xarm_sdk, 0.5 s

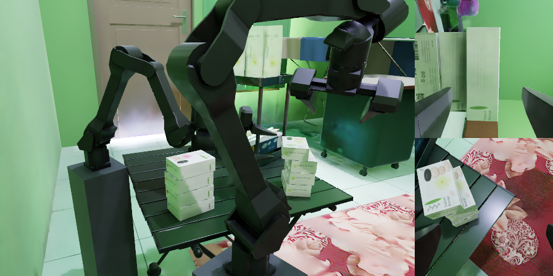R 261 -313 237, 55 25 -80, 30 -95 -9, 86. L 277 -148 122, 71 -70 -8, 5 -6 100, 58. Camera -328 -551 373, 65 69 -31, 73 -69 0
right.set_servo_cartesian([261.2, -313.5, 237.0, -173.8, -36.3, 13.9])
right.set_gripper_position(850)
left.set_servo_cartesian([276.7, -148.2, 121.7, 94.3, -0.4, 45.6])
left.set_gripper_position(572)

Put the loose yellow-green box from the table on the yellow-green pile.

right.set_servo_cartesian([261.3, -313.5, 237.3, -173.8, -36.3, 13.9])
right.set_gripper_position(849)
left.set_servo_cartesian([254.3, -125.5, 162.6, 94.2, 0.1, 45.1])
